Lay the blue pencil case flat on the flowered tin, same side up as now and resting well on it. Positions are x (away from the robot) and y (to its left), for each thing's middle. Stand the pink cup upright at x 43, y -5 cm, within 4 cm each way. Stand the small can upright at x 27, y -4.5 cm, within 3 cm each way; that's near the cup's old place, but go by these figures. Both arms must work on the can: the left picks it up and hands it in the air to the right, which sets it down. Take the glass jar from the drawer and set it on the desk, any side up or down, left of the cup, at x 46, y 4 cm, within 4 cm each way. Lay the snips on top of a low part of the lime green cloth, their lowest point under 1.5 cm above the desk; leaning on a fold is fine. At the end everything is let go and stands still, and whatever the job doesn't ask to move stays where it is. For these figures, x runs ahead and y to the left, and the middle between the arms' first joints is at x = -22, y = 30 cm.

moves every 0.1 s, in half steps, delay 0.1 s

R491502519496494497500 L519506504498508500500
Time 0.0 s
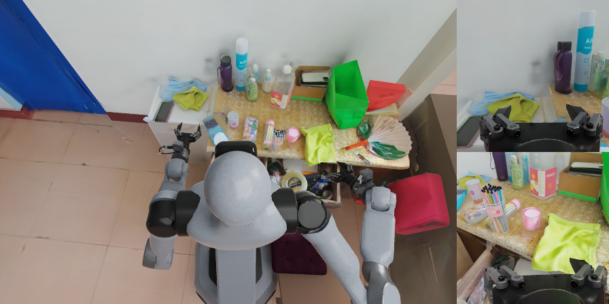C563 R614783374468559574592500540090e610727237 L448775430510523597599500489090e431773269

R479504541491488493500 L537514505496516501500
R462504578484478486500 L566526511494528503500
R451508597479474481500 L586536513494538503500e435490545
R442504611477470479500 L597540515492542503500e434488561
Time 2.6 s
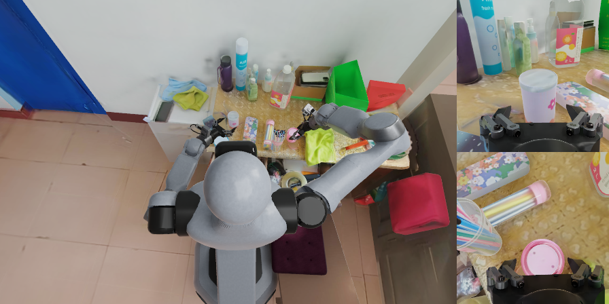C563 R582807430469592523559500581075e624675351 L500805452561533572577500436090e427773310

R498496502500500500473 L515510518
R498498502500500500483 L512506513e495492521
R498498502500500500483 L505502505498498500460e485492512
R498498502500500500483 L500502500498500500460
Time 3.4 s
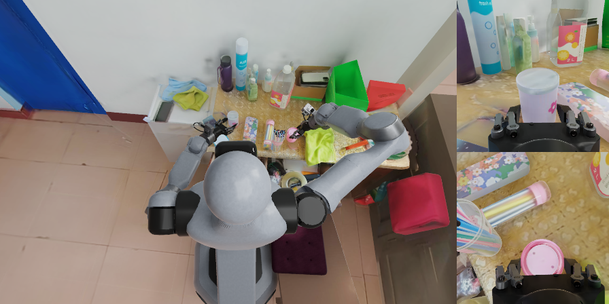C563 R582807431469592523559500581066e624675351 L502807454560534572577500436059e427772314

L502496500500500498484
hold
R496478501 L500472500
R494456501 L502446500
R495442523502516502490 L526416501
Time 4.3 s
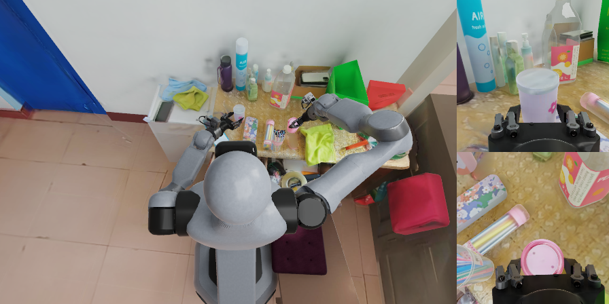C563 R582795442475592530577500564062e623673351 L514792454559534573578499437059e431772317

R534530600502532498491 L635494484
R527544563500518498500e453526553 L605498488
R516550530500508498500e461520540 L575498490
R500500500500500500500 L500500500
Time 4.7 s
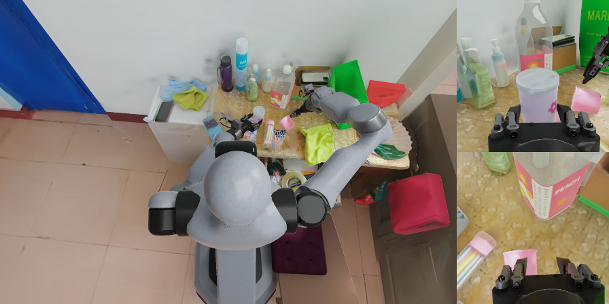C563 R585802459481592534587501548049e614678361 L539791451560534572577499436059e442773321

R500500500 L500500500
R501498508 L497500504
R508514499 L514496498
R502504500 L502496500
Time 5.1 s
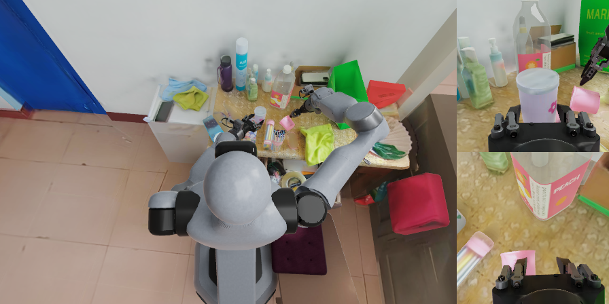C563 R585802459480592534587501549049e612678363 L539791451560534572577499436059e443773321

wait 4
R495484495491498491508
R489466491482494484508
R470460500472486475517
R467476498463482467513e345466581
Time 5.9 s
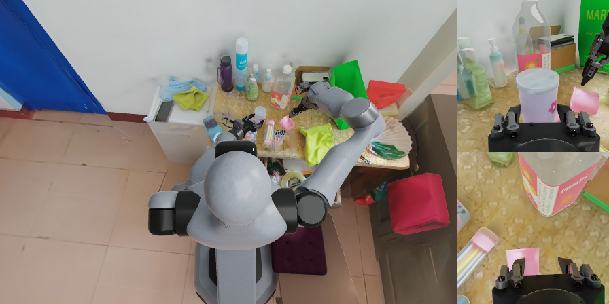C563 R583799457486596524585500552057e604676367 L539791451560534572577499436059e443773321

R462500499461480463521e273488595
R476512503462480459515
R499516504471484464510
R503512510480488472500
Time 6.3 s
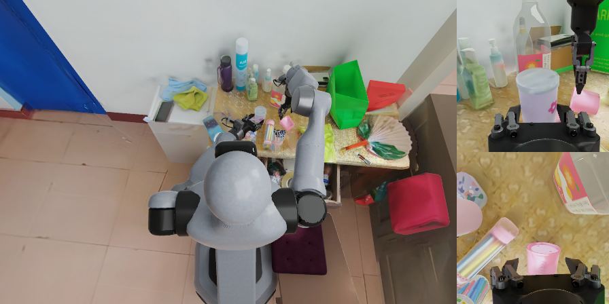C563 R573800454506600495577499564079e567677382 L539791451560534572577499436059e443773321

R513502510492494485500
R515500510501496490500
R509496505
hold
